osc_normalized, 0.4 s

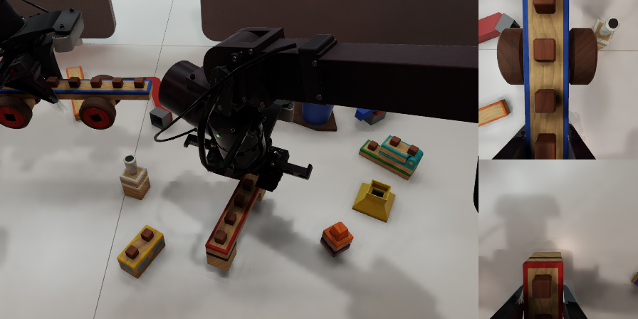R 311 11 72, 30 -16 -94, -39 -92 3, 31. L 421 312 144, -1 -37 -93, -100 0 1, 31. Camera -74 40 533, 68 -2 -74, 0 -100 2

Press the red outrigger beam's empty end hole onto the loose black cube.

[0.231, -0.171, -0.005, -0.002, 0.004, 0.156, 1.00, 0.000, 0.000, 0.000, 0.000, 0.000, 0.000, 1.00]
